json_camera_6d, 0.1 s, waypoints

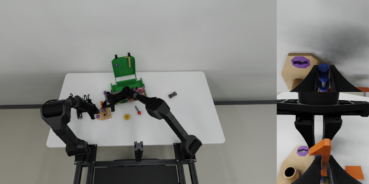R -248 100 1012, -83 46 30, -30 -84 45, 7. L -297 141 1030, 31 39 87, -32 -82 48, 12. Camera 991, 1 -50 -87
{"right": {"position": [-0.248, 0.100, 1.012], "rotation": [-0.460, -0.283, -0.841, -0.304, -0.840, 0.449], "gripper": 0.007}, "left": {"position": [-0.297, 0.141, 1.030], "rotation": [-0.896, 0.426, 0.126, -0.322, -0.818, 0.477], "gripper": 0.012}}

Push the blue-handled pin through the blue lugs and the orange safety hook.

{"right": {"position": [-0.249, 0.098, 1.011], "rotation": [-0.452, -0.288, -0.844, -0.308, -0.838, 0.451], "gripper": 0.000}, "left": {"position": [-0.286, 0.136, 1.032], "rotation": [-0.901, 0.413, 0.131, -0.309, -0.825, 0.474], "gripper": 0.000}}
